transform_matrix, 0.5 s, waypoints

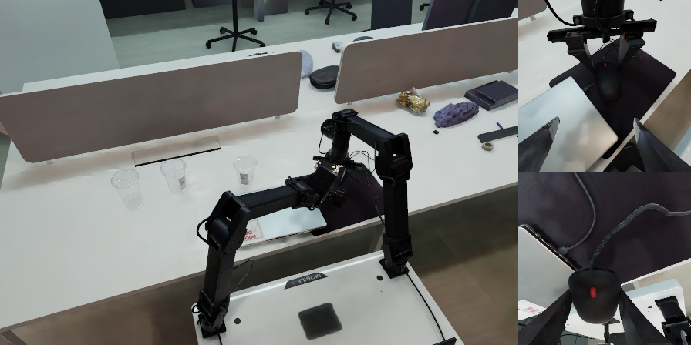R 331 -233 106, -22 14 -97, -55 -84 0, 56. L 247 -141 168, 57 -52 -64, -67 -74 0, 87. Camera -462 312 1072, 67 -22 -71, -31 -95 0
right matrix: 0.807 -0.548 -0.219 0.331 -0.530 -0.836 0.139 -0.233 -0.259 0.004 -0.966 0.106; gripper: 0.056
left matrix: 0.470 -0.672 0.572 0.247 -0.428 -0.740 -0.519 -0.141 0.772 -0.001 -0.635 0.168; gripper: 0.087

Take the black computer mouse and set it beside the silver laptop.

right matrix: 0.717 -0.670 -0.192 0.327 -0.645 -0.742 0.182 -0.215 -0.264 -0.007 -0.964 0.115; gripper: 0.016
left matrix: 0.469 -0.672 0.573 0.248 -0.426 -0.741 -0.520 -0.141 0.774 0.000 -0.634 0.168; gripper: 0.088
